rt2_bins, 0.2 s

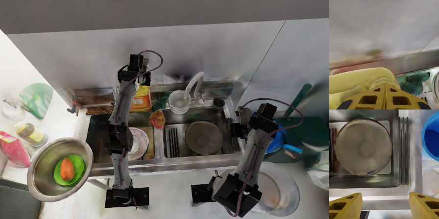R 233 -328 387, 41 1 -91, 1 -100 -1, 50. L 543 107 434, 66 -13 -74, -19 -98 0, 0. Camera -101 11 1140, 53 0 -85, -5 -100 -2

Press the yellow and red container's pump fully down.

0 128 128 128 128 128 128 120 129 128 128 128 127 128 255
